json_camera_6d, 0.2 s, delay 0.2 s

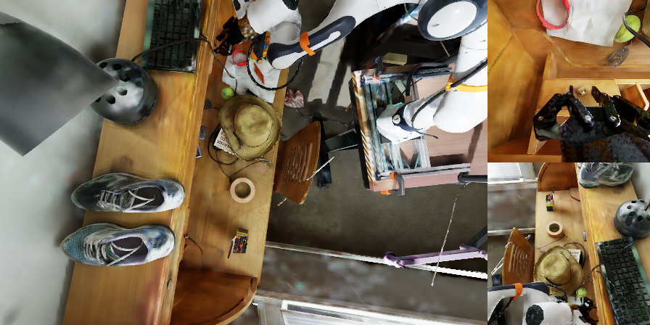R -104 -473 777, -68 -6 73, -17 98 -7, 46. Camera 944, 0 -6 -100
{"arm": {"position": [-0.104, -0.473, 0.777], "rotation": [0.716, 0.169, 0.677, -0.167, 0.983, -0.069], "gripper": 0.046}}

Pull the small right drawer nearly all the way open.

{"arm": {"position": [-0.105, -0.474, 0.779], "rotation": [0.717, 0.161, 0.678, -0.169, 0.984, -0.055], "gripper": 0.042}}
